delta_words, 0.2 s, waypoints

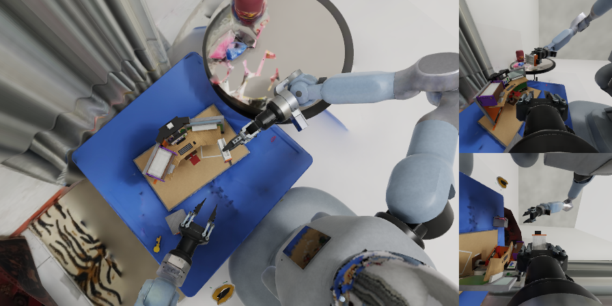R -9 1012 165, -79 -5 -61, 7 -100 -1, 45. L -54 1082 16, 41 44 80, 88 4 -47, 36. Camera 1304, 0 99 15, 100 0 0

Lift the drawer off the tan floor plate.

R tipaway 0 close 45 L right 11 up 9 away 2 ccw 6 tipright 8 open 1
